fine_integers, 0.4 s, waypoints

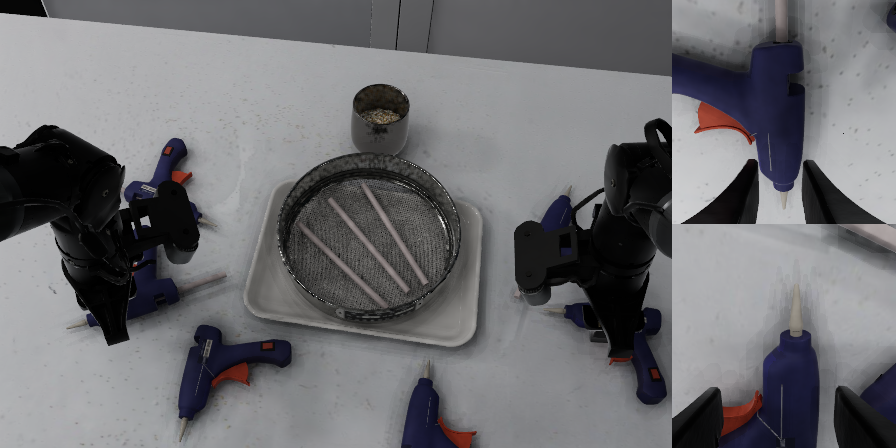R 407 -258 37, 2 -13 -99, 100 6 1, 52. L 329 249 54, 5 13 -99, -86 -50 -11, 23. Camera 4 -47 718, 56 10 -82, 17 -98 0
40745,-25806,3729,20850,22129,-1235,5173,32852,24899,5395,-26151,14871,314,2261

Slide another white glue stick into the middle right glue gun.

41301,-25505,1129,20602,22235,-991,4768,38877,13777,10395,-19538,21579,-1995,1956
